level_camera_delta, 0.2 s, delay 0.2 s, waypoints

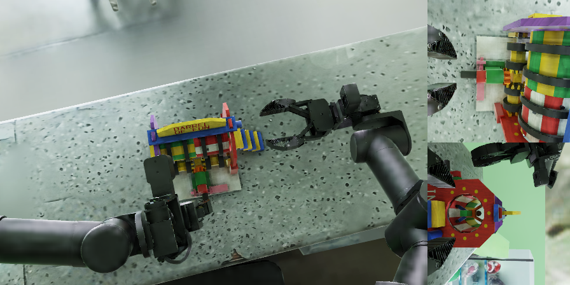R 125 902 336, -98 2 -17, -17 1 98, 70. L -41 915 144, 20 93 30, 95 -26 17, 33. Camera 1018, 0 95 31, 100 0 0

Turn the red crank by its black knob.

R501499501501500501501 L508509505500500500501
